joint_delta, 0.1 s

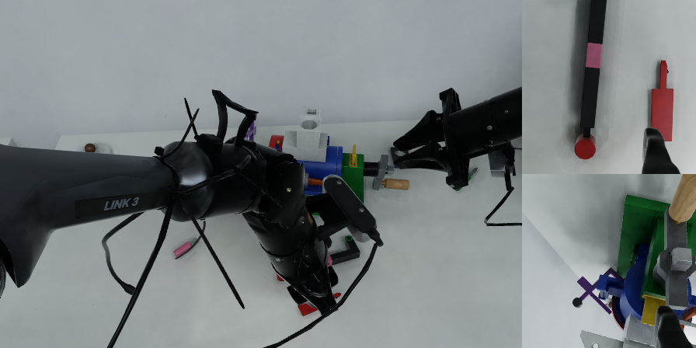R joints -2 117 -76 62 54 50, 439 -163 111, 28 71 -65, -96 16 -24, 23. L joints -45 112 -72 -12 41 30, 265 -18 58, 10 -24 -96, -92 -38 0, 33. Camera -12 20 547, 69 4 -72, 0 -100 -5

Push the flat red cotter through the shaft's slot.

R500500500500500500501 L498512501499488502501
